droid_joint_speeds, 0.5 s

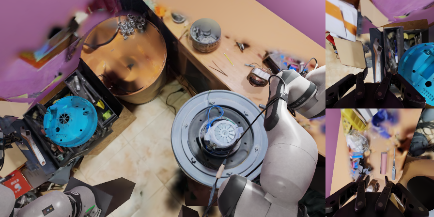R joints -4 58 -11 -60 14 128 75, 812 -432 328, 19 -1 -98, -98 5 -19, 56. L joints 54 37 18 -131 -50 165 57, 100 776 181, 4 7 -100, 86 -52 0, 60. Camera 356 -89 1283, 18 16 -97, 37 -92 -9

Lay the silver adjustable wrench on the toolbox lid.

[0.00, 0.00, 0.00, 0.00, 0.00, 0.00, 0.00, 0.37, -0.04, -0.06, 0.05, -0.03, 0.05, -0.03, -0.04, 0.34]
